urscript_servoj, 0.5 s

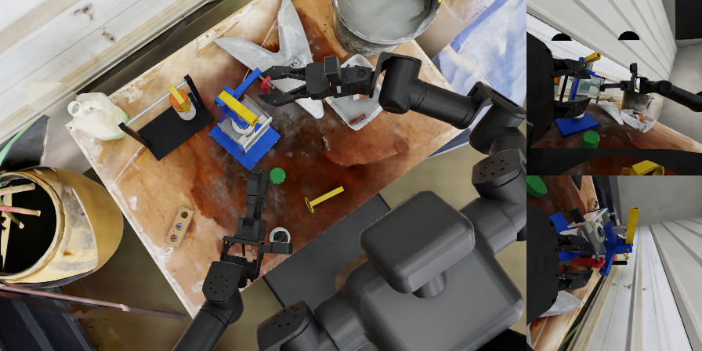R joints -18 -43 29 -114 -42 24 20, 526 -28 170, 53 80 -27, 84 -55 0, 43. L joints -22 86 -74 -139 -25 13 34, 347 103 164, 74 -67 0, -18 -19 -97, 49. Camera 226 175 1210, 10 -7 -99, -57 -82 0
servoj([-0.3155, -0.7502, 0.5016, -1.9837, -0.7245, 0.4197, 0.3527]) # right
rq_move(154) # right
servoj([-0.3909, 1.5011, -1.2908, -2.4202, -0.4437, 0.2192, 0.5900]) # left
rq_move(140) # left

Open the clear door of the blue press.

servoj([-0.2454, -0.8275, 0.4472, -2.0442, -0.7668, 0.3964, 0.3528]) # right
rq_move(150) # right
servoj([-0.4726, 1.3128, -1.2617, -2.3676, -0.7040, 0.3031, 0.3316]) # left
rq_move(138) # left
